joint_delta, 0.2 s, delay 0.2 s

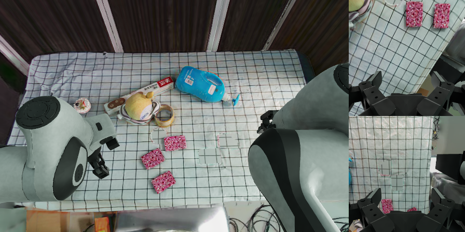R joints 1 -42 1 -154 0 113 44, 332 -239 323, 3 -1 -100, -100 -5 -2, 85. L joints 4 -36 -9 -164 -7 128 16, 322 226 228, 0 0 -100, -86 -50 0, 85. Camera 170 0 872, 42 0 -91, 1 -100 0

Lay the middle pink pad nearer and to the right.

L498500502494500505499501
